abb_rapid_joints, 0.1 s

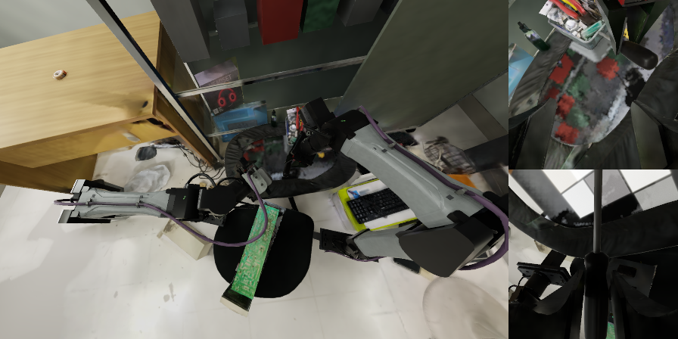R joints 38 99 86 -60 -10 59, 249 -34 146, 13 33 -93, -30 -88 -35, 24. L joints -79 51 39 -9 -42 5, 169 61 218, 79 -55 -26, -61 -73 -32, 69. Camera 18 10 657, 32 16 -93, 20 -98 -10
T_ROB_R: MoveAbsJ [38.5,98.5,86.5,-59.9,-10.3,59.3], vmax, fine, tool0;
T_ROB_R: g_MoveTo 23.6;
T_ROB_L: MoveAbsJ [-78.8,50.9,39.2,-9.0,-42.4,5.1], vmax, fine, tool0;
T_ROB_L: g_MoveTo 69.2;

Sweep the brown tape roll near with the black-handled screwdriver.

T_ROB_R: MoveAbsJ [40.0,99.2,91.0,-64.0,-11.0,72.1], vmax, fine, tool0;
T_ROB_R: g_MoveTo 0.0;
T_ROB_L: MoveAbsJ [-79.5,54.1,34.8,7.9,-42.8,12.3], vmax, fine, tool0;
